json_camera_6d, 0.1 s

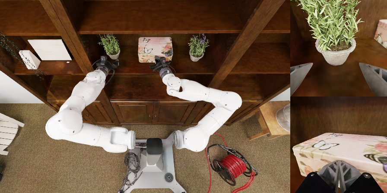R 78 -273 1057, -30 -75 60, 95 -27 14, 0. L -244 -262 1073, 13 -63 77, 99 11 -7, 85. Camera 1264, -1 -49 -87
{"right": {"position": [0.078, -0.273, 1.057], "rotation": [-0.057, -0.611, -0.790, 0.954, -0.268, 0.138], "gripper": 0.000}, "left": {"position": [-0.244, -0.262, 1.073], "rotation": [0.040, -0.770, -0.637, 0.991, 0.113, -0.074], "gripper": 0.085}}

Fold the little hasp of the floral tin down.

{"right": {"position": [0.080, -0.274, 1.067], "rotation": [-0.067, -0.626, -0.777, 0.955, -0.267, 0.132], "gripper": 0.000}, "left": {"position": [-0.243, -0.262, 1.072], "rotation": [0.040, -0.769, -0.638, 0.991, 0.114, -0.075], "gripper": 0.086}}
